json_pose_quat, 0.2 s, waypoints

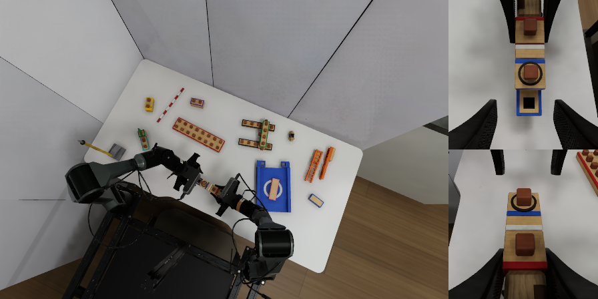R 196 -33 76, 8 85 -52, 100 -9 0, 31. L 210 60 114, -3 -51 -86, -100 9 -2, 52. Camera 153 -96 1151, 20 10 -97, 42 -91 0
{"right": {"position": [0.196, -0.033, 0.076], "rotation": [0.330, -0.643, -0.587, -0.364], "gripper": 0.031}, "left": {"position": [0.210, 0.060, 0.114], "rotation": [0.189, 0.648, -0.714, 0.183], "gripper": 0.052}}

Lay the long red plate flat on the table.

{"right": {"position": [0.212, -0.050, 0.101], "rotation": [0.317, -0.663, -0.564, -0.376], "gripper": 0.000}, "left": {"position": [0.229, 0.092, 0.150], "rotation": [0.176, 0.646, -0.727, 0.154]}}
